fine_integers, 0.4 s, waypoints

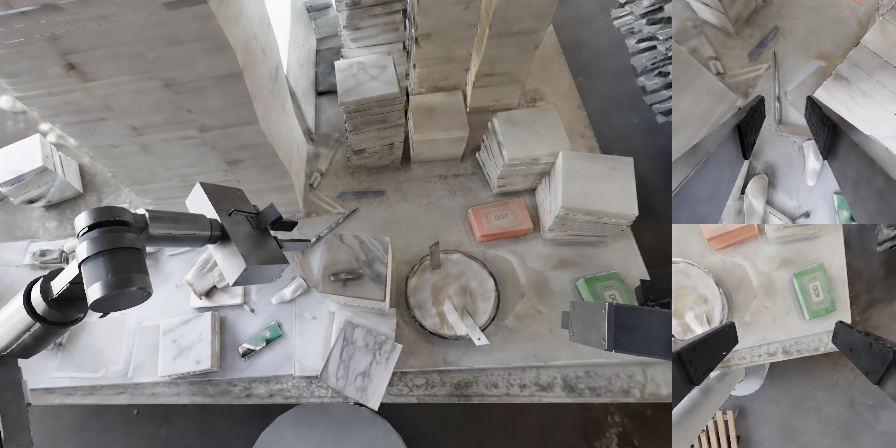R 392 -428 142, 26 1 -97, -2 -100 -1, 94. L 500 34 88, 38 -42 -83, -73 -68 1, 38. Camera 248 -172 696, 41 20 -89, 16 -98 -15
39195,-42783,14186,-31046,280,-4126,9387,49986,3389,8833,25590,-11169,7807,3754

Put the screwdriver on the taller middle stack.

39195,-42783,14186,-31046,280,-4126,9387,50630,4460,6034,25816,-10537,8303,3804
